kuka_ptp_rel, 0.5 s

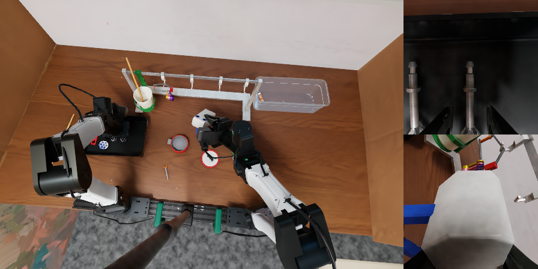R joints 25 75 29 24 -24 -66, 321 -39 182, 62 71 -34, 59 -14 80, 41. L joints 14 97 47 -26 3 12, 308 322 25, 27 2 -96, 4 -100 -1, 25. Camera 17 -44 871, 34 2 -94, 10 -100 1

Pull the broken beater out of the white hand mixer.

R: GRIP(0.0)
L: PTP_REL {A1 -0.07, A2 0.02, A3 -0.04, A4 -0.02, A5 -0.10, A6 -0.14}
L: GRIP(25.5)
